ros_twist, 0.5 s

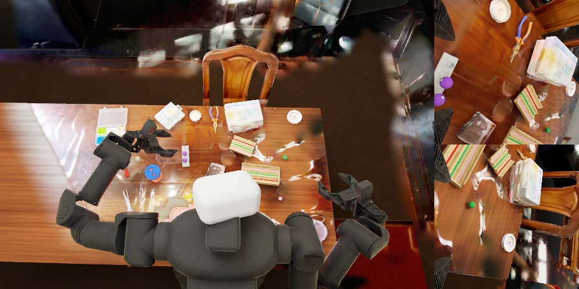R 269 -445 232, 75 31 -58, 38 -93 -1, 92. L 444 226 148, 25 -69 -68, -89 -45 13, 86. Camera -5 8 1345, 35 1 -94, 2 -100 -1

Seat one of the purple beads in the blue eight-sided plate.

right_twist: {linear: {x: 0.000, y: 0.000, z: 0.000}, angular: {x: 0.00, y: 0.00, z: 0.00}}
right_gripper: {position: 0.092}
left_twist: {linear: {x: -0.056, y: -0.033, z: -0.085}, angular: {x: 0.24, y: 0.63, z: 0.44}}
left_gripper: {position: 0.086}
